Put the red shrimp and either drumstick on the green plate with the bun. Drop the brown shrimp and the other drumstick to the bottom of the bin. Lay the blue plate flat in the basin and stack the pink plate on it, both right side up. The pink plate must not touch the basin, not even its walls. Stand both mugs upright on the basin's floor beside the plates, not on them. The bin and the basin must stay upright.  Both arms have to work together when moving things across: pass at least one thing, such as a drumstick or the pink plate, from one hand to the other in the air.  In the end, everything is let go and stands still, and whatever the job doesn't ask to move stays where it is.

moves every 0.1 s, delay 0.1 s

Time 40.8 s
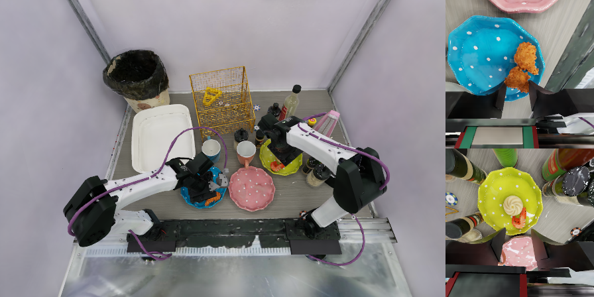C560 R561689352541587528557499418060 L477703316533594505519499402051

R478495490498479501500 L484465507498495500490
R475495489497476501500 L477475510497494500490
R473495488497474502500 L475481514497493498490
R468495485496471502500 L473483520497492496490
R466495484495469503500 L475482523499492494490
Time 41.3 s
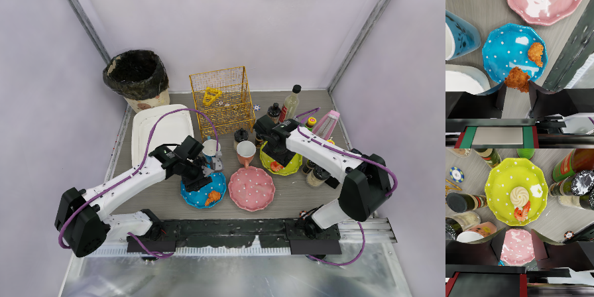C560 R554685349534587537575499434060 L472689324538592511530499405051

R466496484495469502500 L479481525501493493490
R466496485495469502500 L481481524501493492490
R465496486496468502500 L482481525502493492490
R463495487496468503500 L482480526502493491490
R462495488497468504500 L483482527502493492490
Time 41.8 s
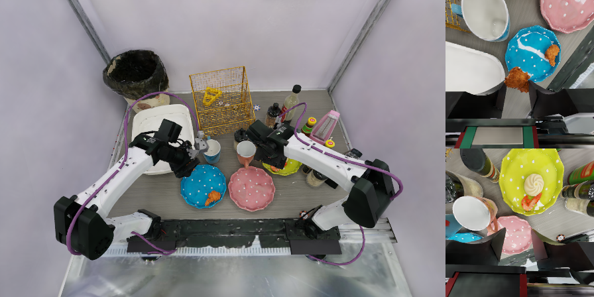C560 R545683343521588542593496462060 L464681336544587522546499411051

R461496488497468504500 L483483527502493492490
R461499488497468504500 L484486528501493492490
R460501488497467504500 L484486528501493492490
R460503488497467504500 L484486529502492491490
R459504488497467504500 L484485530503492491490
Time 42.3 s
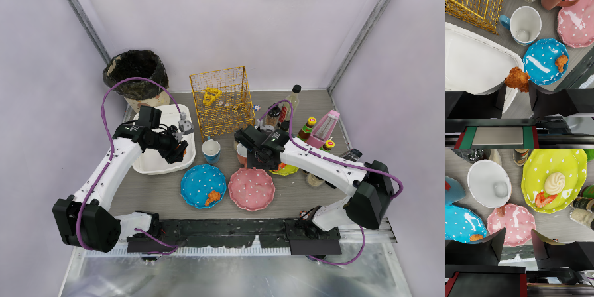C560 R535682339506590543600495496060 L456672349548581534558500419051

R458507487497467504500 L485485530504492491490
R458509487496467503500 L485483534505491491490
R458511487496467503500 L485482536506491491490
R458513486496467502500 L484481538506490491490
R457512486496466502500 L484482538506489491490
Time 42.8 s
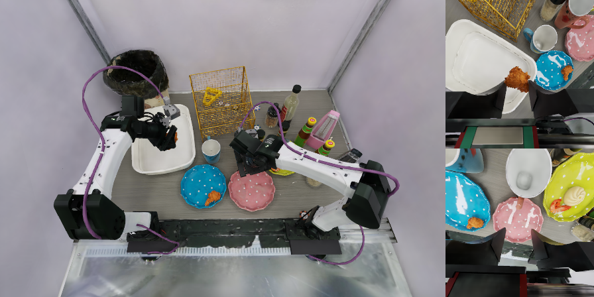C560 R525683334491591540595496530060 L448665360549574545568499427051

R457511486496466503500 L484482538506489491490
R456510486496466503500 L484482538507488491490
R457511486497467503500 L483481539507488491490
R456511485497466503500 L482480541508488491490
R456511484497466503500 L481480542508488491490
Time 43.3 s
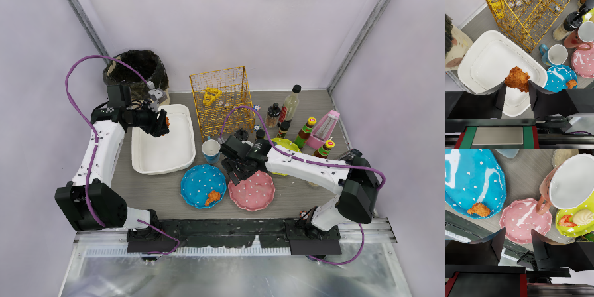C560 R514686329480593532580497560060 L441658372547566558578499437050

R457511484497466502500 L481480542509487492490
R457510484497466502500 L480480541509487492490
R457511483496466502500 L480479542510487492490
R458511482496466502500 L478478543510487493490
R459512481496466502500 L477478544510487494490
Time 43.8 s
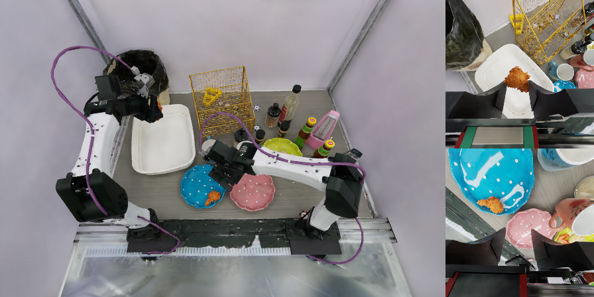C560 R504689325473594522557497582060 L435651383543558570586499448050

R460512480496466502500 L476478544510486494490
R461513479496466502500 L475479543510485495490
R461514479496466501500 L473479543511484496490
R464521478496467501500 L471479544511484496490
R467528478496468500500 L470478544511484497490
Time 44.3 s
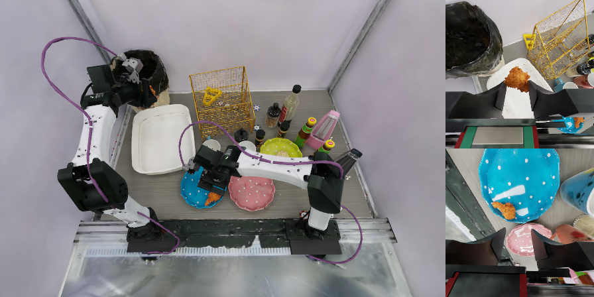C560 R492691321468594510523497597060 L428642398535546582592497462050

R477525481495476500500 L469477545512484497490
R482518486496483502500 L469478544512483497490
R484508490496490504500 L469478543512483497490
R484504491497493505500 L468477543512483498490
R485504491497494505500 L467477544513483498490
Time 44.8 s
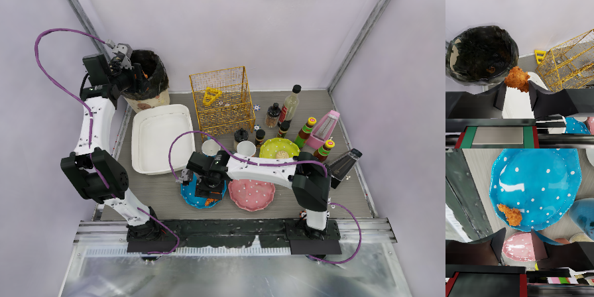C560 R489697318471596503504498600060 L420635411524535590597498476050

R485504491496494505500 L466478544513482499490
R485504491496494504500 L465481544513482499490
R486504491496495504500 L465484544513481499490
R486504491496495504500 L465487545514481499490
R487505491496495504500 L465489544514481500490
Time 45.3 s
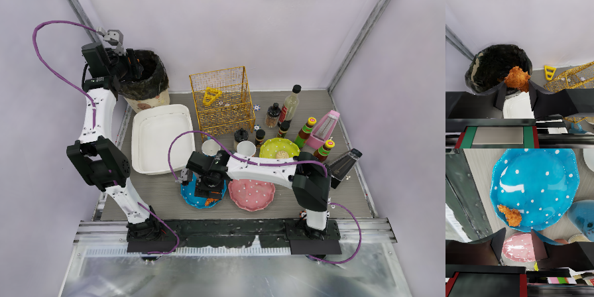C560 R488697318470595503503498600060 L412629426509524597600499491050

R488505490496495504500 L467491542514482500490
R488505491496495504500 L469491538514484500490
R488506491496495503500 L473491532513485500490
R488506490496495503500 L480491523511489500490
R488505490496495504500 L483490519510490501490
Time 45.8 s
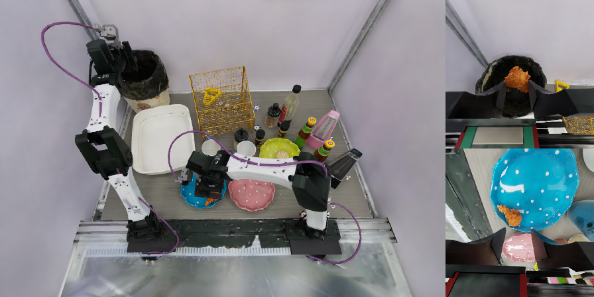C560 R488697318470595503503498600060 L402629438493514599600499507050

R488505491496495504500 L485491517509491501490
R488505491496495503500 L486491518509492501490
R488505490496495503500 L488495517508492500490
R488505490496495504500 L489499516507493500490
R488506490496495503500 L490499515506493500490
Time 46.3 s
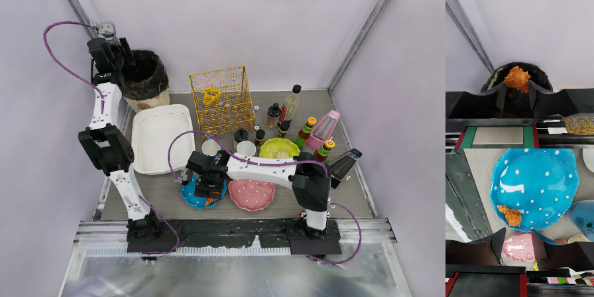C560 R488697318470595503503498600060 L398627443486508599599500514050

R488506490496495503500 L491498515506494500490
R488506490496495503500 L492497514506494500490
R488506490496495503500 L495497511506495500490
R488506490496495503500 L496498509505496500490
R488505492496496503500 L498499508505497500526
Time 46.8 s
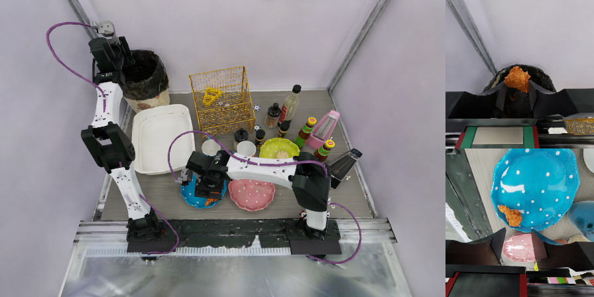C560 R488697317470595502502498600060 L396627445483506598598501517050

R490504494497497503500 L498499507504497500526
R494502497499498502500 L498500507504497499525
R496500499 L498501507503497499500
R498500499 L499501507503497499500
L499501507503497499500
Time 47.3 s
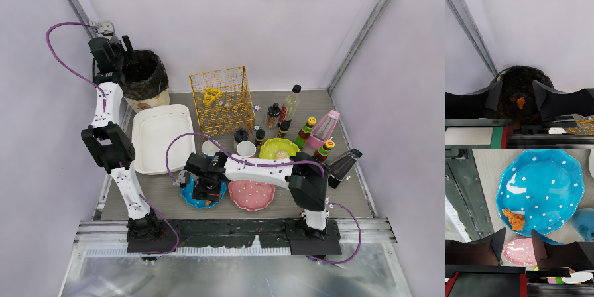C560 R486698316468595499499501600060 L396626445482505598598500518075

L499503507503497499500
L499504507503497499500
L498504507503497499500
L498504507502497499500
L498505507502498499500
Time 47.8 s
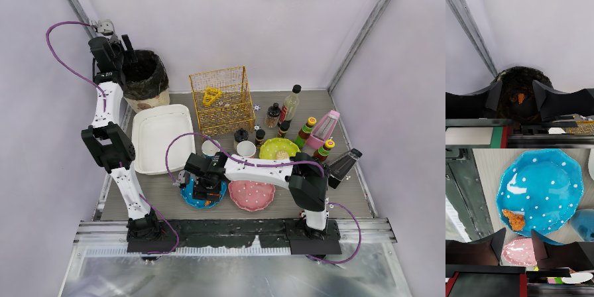C560 R485698316468595499499501600060 L396625446482504598598500518075

L498505507502498499500
L498506507502498499500
L498506507502498499500
L498506507502498499500
L498506507502498499500
L498506507502498499500
L499506506
L499504504
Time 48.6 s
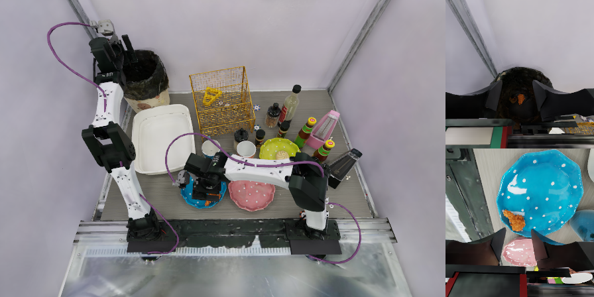C560 R485698316467594499499501600060 L396625446482503598598500518075

hold
L500498500
L500498500
hold
hold
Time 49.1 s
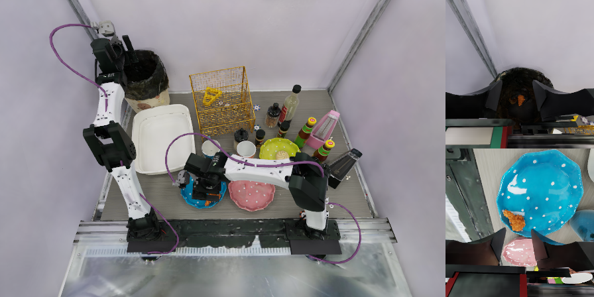C560 R485698316467594499499501600060 L395626447480502598598499520075

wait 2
R500504499
R499506499
R499508499
R500511499
R501514498
R502515498
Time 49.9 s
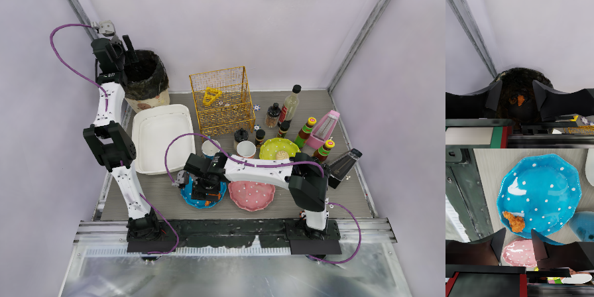C560 R484698316466594499498500600060 L396626447480502598598499520075

R502516499
R501516501
R501516502
R501516503
R502516503
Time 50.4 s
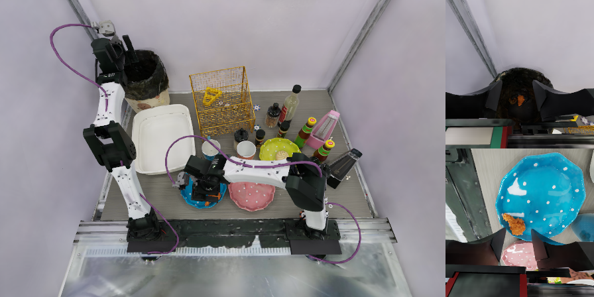C560 R484700316466594499498500600060 L396626447480502598598499520075

R502515503
R502516504
R502517505
R502516504
R503517504
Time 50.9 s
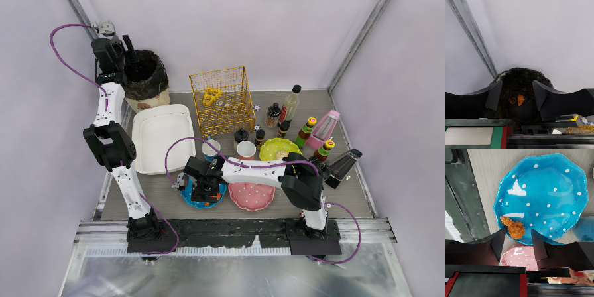C560 R483703316466594499498500600060 L396626447480502598598499520075

R503517504
R504516504
R504516503
R505517503
R504516503
